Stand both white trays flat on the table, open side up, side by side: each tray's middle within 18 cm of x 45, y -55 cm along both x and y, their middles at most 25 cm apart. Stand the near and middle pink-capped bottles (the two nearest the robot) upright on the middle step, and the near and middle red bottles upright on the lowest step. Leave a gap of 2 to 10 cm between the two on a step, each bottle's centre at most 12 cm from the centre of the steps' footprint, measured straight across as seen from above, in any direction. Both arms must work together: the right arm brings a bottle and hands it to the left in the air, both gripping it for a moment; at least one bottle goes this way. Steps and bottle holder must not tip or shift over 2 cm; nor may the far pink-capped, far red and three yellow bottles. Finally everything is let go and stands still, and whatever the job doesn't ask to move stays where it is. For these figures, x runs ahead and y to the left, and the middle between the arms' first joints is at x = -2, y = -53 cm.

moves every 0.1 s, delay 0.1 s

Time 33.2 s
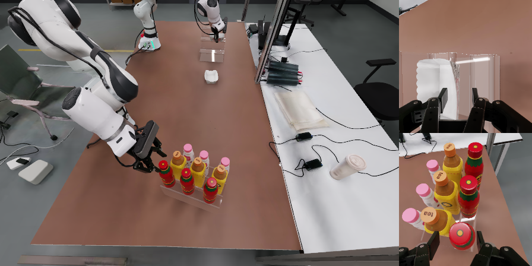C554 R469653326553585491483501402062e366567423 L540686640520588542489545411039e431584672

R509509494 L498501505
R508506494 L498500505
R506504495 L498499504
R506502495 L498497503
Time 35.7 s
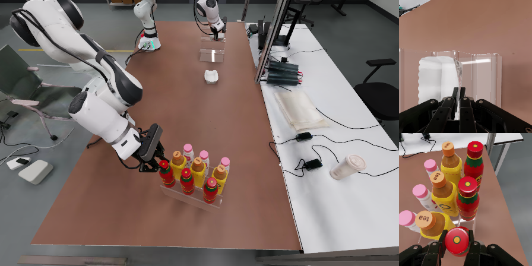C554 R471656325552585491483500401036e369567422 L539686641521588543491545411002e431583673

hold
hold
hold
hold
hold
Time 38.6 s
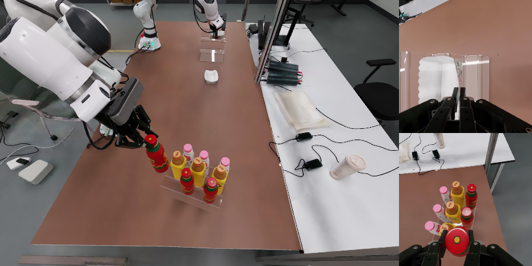C554 R469611323554584494486501401036e364567424 L537675628523587544491547412002e430584669

R485478510500503502490 L502495494
R484479510500504502490 L500493495
R484480509500504502490 L500493496
R485480509499504502490 L499494496
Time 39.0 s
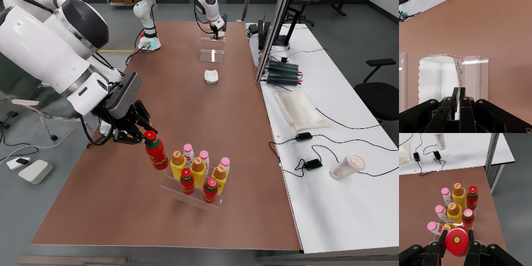C554 R469607324554584494487501401036e364567424 L538676627522587544491546412002e431586668

R485483509499504502490 L499494496
R485485508499504502490 L499494496
R484488508499504502490 L499494496
R483489507499504502490 L499494496
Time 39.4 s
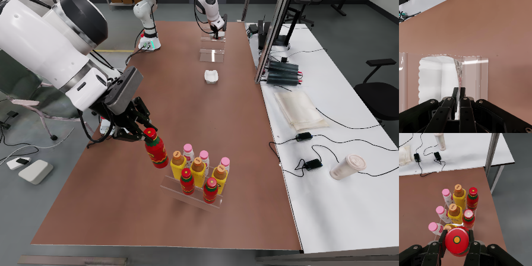C554 R469605324554584493487501401036e364567424 L538676627522587544491546412002e431586668

R483489507500504502490 L500494496
R484489507500504502490 L500494498
R484489507500504502490 L500495499
R484489507499504502490 L500497500
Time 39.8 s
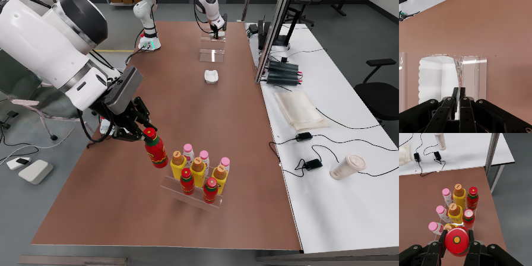C554 R469605325554584494487501401036e364567424 L538675626521588543492545411002e431586668

R484489506499504502490 L500498501
R485489506499504502490 L500498501
R485489506499504502490 L500498501
R485489506499504502490 L500498501
R485489506499504502490 L500498501
R485489506499504502490 L500498501
R486490507500503501490 L500497500
R489493506 L500498500
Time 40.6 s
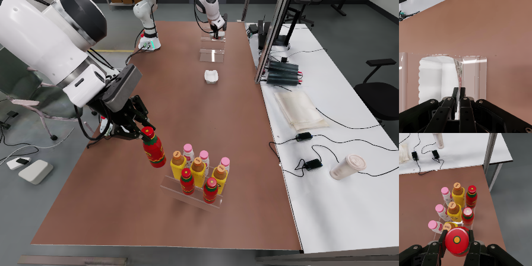C554 R467603325552585492485500401036e363567425 L538675626521588543492545411002e431586668

R494498503 L500498500
R497502501
R499505500
R500506500
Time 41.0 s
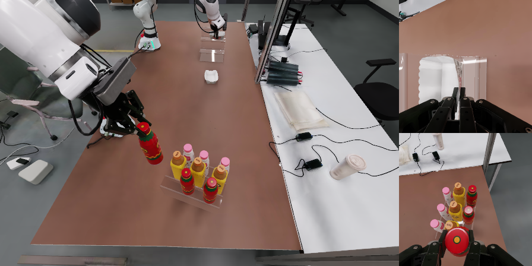C554 R465600326553585492484500401036e361567426 L538675626521588543491545411002e431585668

R500506500
R500505500
R500506500
R500506500
R500505500
R500505500
R500505500
R512505509500498501490 L492503493500505499497
R524505518500496501490 L485507485500511499497
R530505523500494501490 L481509481500513499497
R537505527500493500490 L476512480501515499497
R540505528500493500490 L474512481501517499497
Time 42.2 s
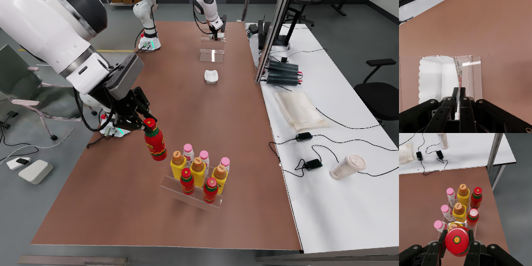C554 R470601331552585493488500401036e361567426 L535677621524589540484544412002e429584667

R542505528501492499490 L474512481501518498497
R535505520501494499490 L480509487502515497497
R536505520501494499490 L480508488502516497497
R539505522501493498490 L480508486502517497497
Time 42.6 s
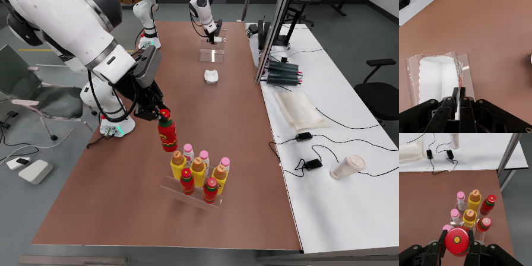C554 R479601341552586497496499400036e363567426 L528680614528589535471543415002e426582667

R544503526501492498490 L478510482502519497497
R540502522502493497490 L481508486502516496497
R541502523502493497490 L480509485502517496497
R542502523502493497490 L479509484501518496497
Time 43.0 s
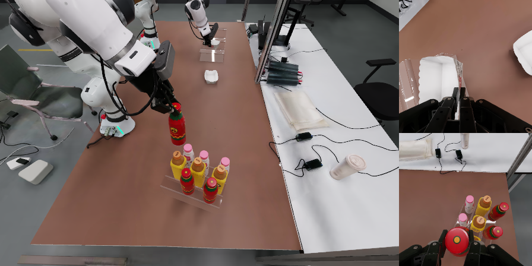C554 R487602349551586501504499400036e365567426 L523684608533589531458543420002e423580668

R545501527501491497490 L477510481501519497497
R541501521501492497490 L480507486501516497497
R541501523501492497490 L479507485502516496497
R542502525501491496490 L479507483501517496497
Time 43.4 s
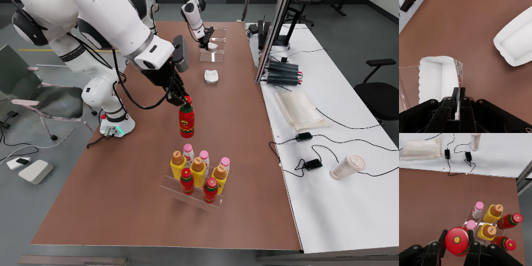C554 R495603358550587505510500401036e368566426 L517687602537589525447543427002e420578668

R544502529501490496490 L476509480501519496497
R539502523501491496490 L479508484501516497497
R538503525501490497490 L478508484501517497497
R539504527501490497490 L478508482501518497497
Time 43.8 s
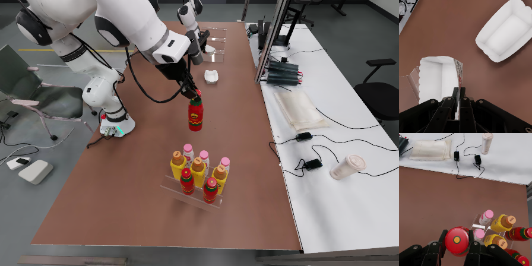C554 R503604367550586509518500402036e371566426 L511690596541589520437543435002e419578668

R541504531501489497490 L476509479501519497497
R536503526501491497490 L479507483501516497497
R536504528501490497490 L478507482500516497497
R536505530502489496490 L477507481500518497497
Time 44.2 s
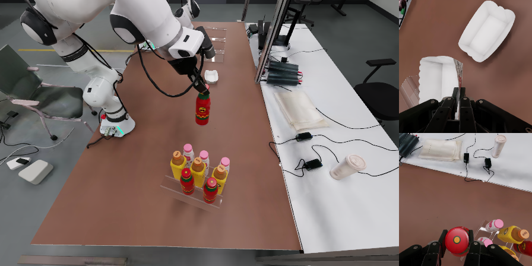C554 R509605376548587513525500403036e374566426 L507693590543589514429543444002e418577667

R538505535502488496490 L475509479500519497497
R534505528502490496490 L478507483500516497497
R534505530501491497490 L476507482500516497497
R534506532501490497490 L476508480500518497497
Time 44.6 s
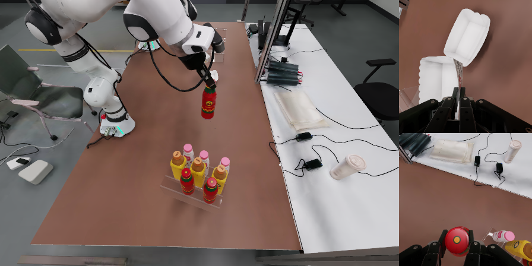C554 R516607387547586518535500406036e378566426 L501696583545589507421543456002e417577666

R535507537502489496490 L473509477500520497497
R531506530502490496490 L477508482500516498497
R530507532502490496490 L476510481500516498497
R529508534502490497490 L476511478500518498497
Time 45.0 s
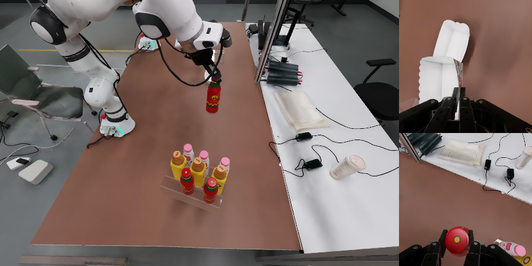C554 R521609398545586522543500410036e381566427 L495698578546589500416544468002e416577666

R531508539502489497490 L473514475500519498497
R528507532502491497490 L476514478500516499497
R528508534502490496490 L477520479499515499497
R527509536502489496490 L478525478499516499497
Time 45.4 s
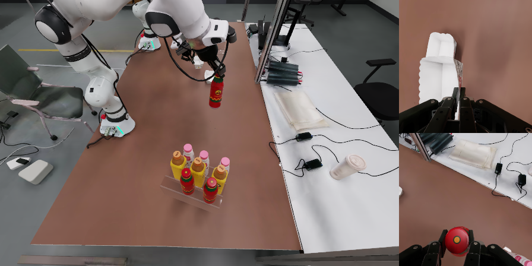C554 R525611409543587526551500414036e383566428 L489700572547588494413545481002e416578665

R527510541502488496490 L478531477499516500497
R524509534503491497490 L480529480499513500497
R523510536503491497490 L483530483499511500497
R522511537503490497490 L487530485499509500497
